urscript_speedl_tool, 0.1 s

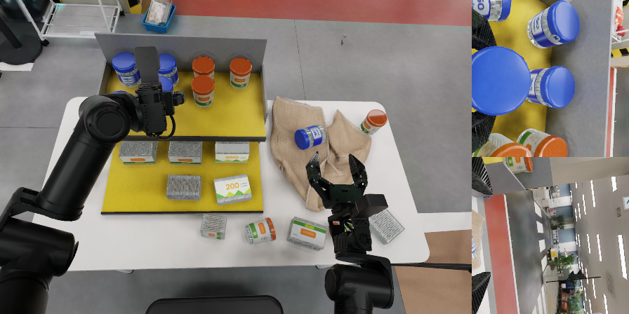R 300 656 361, -3 0 100, 99 15 3, 95. L -172 660 519, -11 69 72, 99 1 14, 67. Camera 866, 5 89 44, 100 -6 0

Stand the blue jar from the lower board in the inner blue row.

speedl(in_tool([0.000, 0.000, 0.000, 0.00, 0.00, 0.00]), a=5) # right
rq_move(0) # right
speedl(in_tool([0.025, 0.001, 0.026, 0.08, -0.01, -0.16]), a=5) # left
rq_move(184) # left
